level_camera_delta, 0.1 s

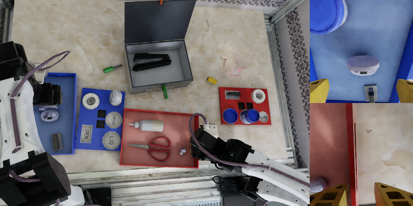R 329 823 12, 0 100 9, 100 0 -5, 27. L -223 749 164, -1 100 0, 100 1 9, 72. Camera 860, 18 96 22, 98 -19 0

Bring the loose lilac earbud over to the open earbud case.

R499499502499500500473 L500500500
